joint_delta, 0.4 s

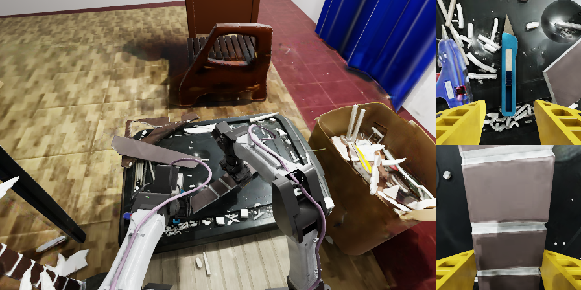R joints 25 117 99 -67 8 79, 382 -45 55, 12 -9 -99, -81 -59 -5, 59. L joints -8 67 49 -47 -2 -4, 264 163 82, 41 -3 -91, -7 -100 0, 48. Camera -59 43 785, 63 -4 -78, -6 -100 0

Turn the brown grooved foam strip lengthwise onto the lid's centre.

R501625702409493350495 L500500500500500500499
